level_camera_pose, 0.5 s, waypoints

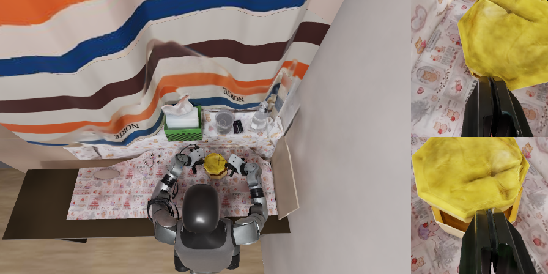R 99 1105 435, -70 60 38, 48 1 88, 0. L -17 1103 453, 68 69 25, 35 -1 -94, 0. Camera 1186, 0 88 48, 100 1 0
R525776359430560538548501588000 L496776363568569525535499406000

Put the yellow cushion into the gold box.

R524774360427557537546501589000 L500774362570568522531499405000
